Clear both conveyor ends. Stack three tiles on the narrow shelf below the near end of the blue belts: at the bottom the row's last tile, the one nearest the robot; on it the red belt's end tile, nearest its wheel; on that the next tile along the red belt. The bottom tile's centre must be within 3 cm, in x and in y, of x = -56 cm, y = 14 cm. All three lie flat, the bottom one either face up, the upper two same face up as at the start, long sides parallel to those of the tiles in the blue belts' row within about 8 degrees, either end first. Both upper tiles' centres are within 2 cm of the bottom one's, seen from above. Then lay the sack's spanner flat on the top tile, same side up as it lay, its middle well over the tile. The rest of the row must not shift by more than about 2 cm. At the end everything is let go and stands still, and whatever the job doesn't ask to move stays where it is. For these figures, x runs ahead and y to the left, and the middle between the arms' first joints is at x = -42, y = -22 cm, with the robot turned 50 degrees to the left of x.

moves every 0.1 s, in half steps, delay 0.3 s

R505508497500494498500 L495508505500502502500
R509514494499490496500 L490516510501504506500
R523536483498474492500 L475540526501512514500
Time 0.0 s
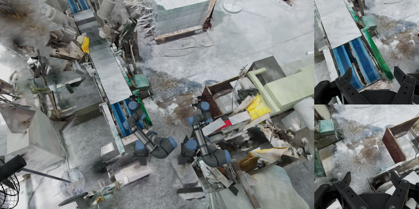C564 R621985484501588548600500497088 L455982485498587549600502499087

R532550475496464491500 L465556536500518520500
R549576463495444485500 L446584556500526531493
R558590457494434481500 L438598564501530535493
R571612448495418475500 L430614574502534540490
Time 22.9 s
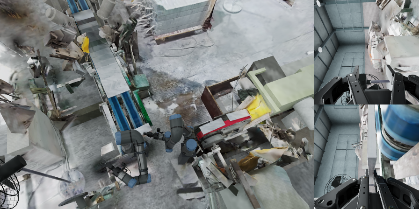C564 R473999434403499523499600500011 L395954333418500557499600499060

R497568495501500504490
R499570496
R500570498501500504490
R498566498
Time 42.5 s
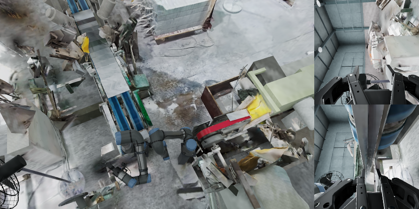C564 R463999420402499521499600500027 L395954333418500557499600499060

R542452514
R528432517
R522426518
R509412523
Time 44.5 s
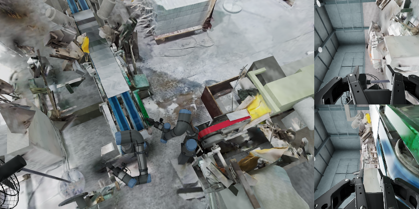C564 R484999482417500556500600500034 L395954333418500557499600499060

R605492668500540498500
R617494659500540498500
R624494654500538498500
R634496643500540500500
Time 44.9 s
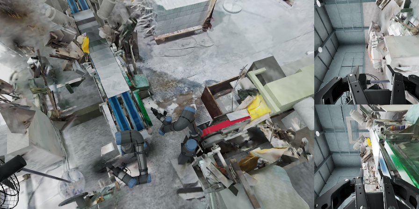C564 R499999515434500575500600500034 L395954333418500557499600499060

R642496640500540500500
R650496628498540500500
R655494623498538498500
R664496610498540498500
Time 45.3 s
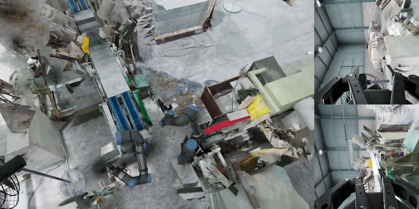C564 R522999542454500589500600500034 L395954333418500557499600499060

R669496603500540498500
R677498591500540500500
R679498585500540500500
R685498571500542500500
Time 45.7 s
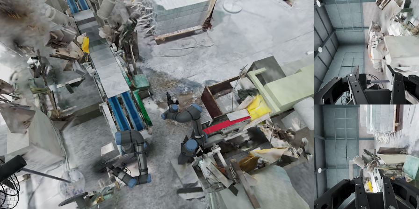C564 R555999567481500598500600500034 L395954333418500557499600499060

R687498563500542500500
R692498549498542500500
R693498543498542498500
R696500528498544500500
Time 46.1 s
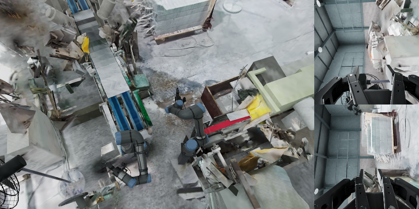C564 R584999579503499600500600501034 L395954333418500557499600499060

R696500520500544498500
R699500503500544500500
R697500495500544498500
R698502479498546500500
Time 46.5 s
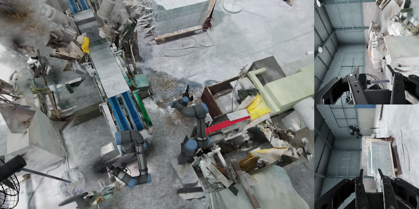C564 R624999587534500594500600500034 L395954333418500557499600499060

R696502471498548500500
R694502453498550500500
R690502443500552500500
R684504424500554500500
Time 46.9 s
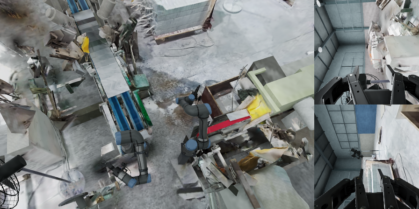C564 R655999585556500583500600500034 L395954333418500557499600499060

R678504415500554500500
R668506395498556500500
R662506384498560500500
R643506364498564500500
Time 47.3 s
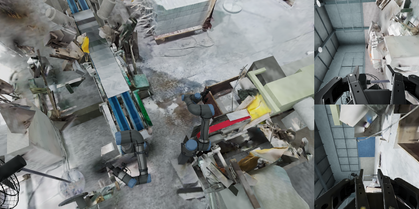C564 R694999572582500557500600501034 L395954333418500557499600499060

R630506352500568500500
R596510337498570500500
R577512331498570500500
R539512345498564500500
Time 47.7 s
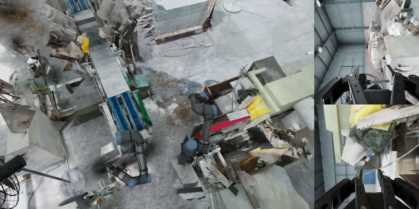C564 R721999549598500521500600500034 L395954333418500557499600499060

R519510365500556500500
R510524404500546500500
R521536426500538500500
R524540460498526500500
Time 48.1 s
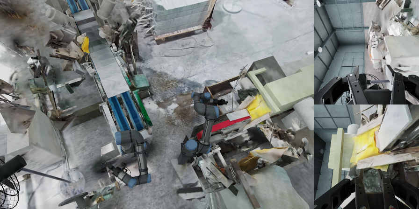C564 R731999521598500479500600500034 L395954333418500557499600499060

R522530477498516500500
R511516494498506500500
R505508495
hold
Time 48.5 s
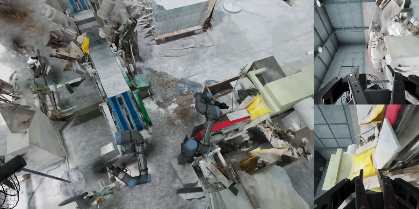C564 R734999511593500462500600500034 L395954333418500557499600499060

hold
hold
R505512497
R511524494
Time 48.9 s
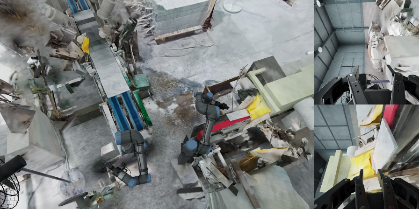C564 R735999510592500461500600500034 L395954333418500557499600499060

R524548489
R533564483500502500500
R541566481
R541556481
R547532480
R550516477
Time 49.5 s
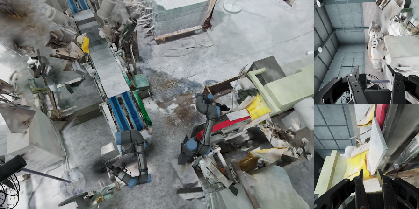C564 R739999508592500460500600500034 L395954333418500557499600499060

R555502478
R553502479
R543500483500500500495
R532500485500500500495
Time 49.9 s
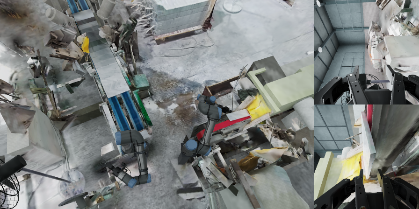C564 R749999504592500460500600500034 L395954333418500557499600499060

R517494492500500500485
R507490496500500500489
R502484500500500500472
R500482500500500500482
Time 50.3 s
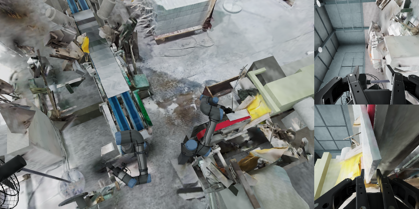C564 R755999501592500460500600500029 L395954333418500557499600499060

R500488500500500500484
R500494500500500500490
R500498500500500500490
R500498500500500500490
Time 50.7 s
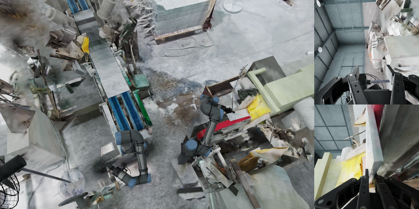C564 R756999501592500460500600500011 L395954333418500557499600499060

R498486500
R496474499
R476472493
R454480487
R424482477
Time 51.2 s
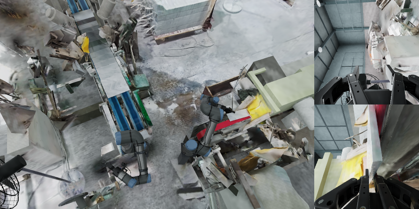C564 R755999501592500460500600500011 L395954333418500557499600499060

R409480474
R395460475
R392444482
R403434498500496500490
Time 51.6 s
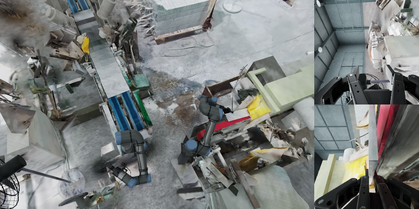C564 R746999498592500460500600500011 L395954333418500557499600499060

R419440511500492500490
R454456544500480500490
R479472566500470500490
R498486609500452500490
